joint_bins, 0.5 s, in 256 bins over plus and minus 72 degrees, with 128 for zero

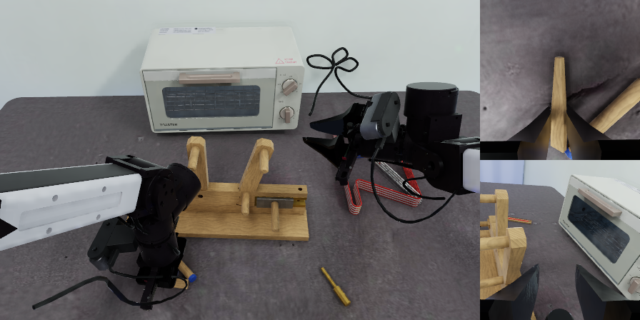R joints 9 99 65 12 -47 -29, 447 -109 206, 52 82 -25, 86 -48 19, 32. L joints -28 107 71 -53 -1 -108, 293 143 14, 0 0 -100, 99 -17 0, 14. Camera -38 32 606, 73 -3 -69, -3 -100 0

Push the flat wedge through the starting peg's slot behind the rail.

128 128 128 128 128 128 94 130 122 120 130 128 130 38
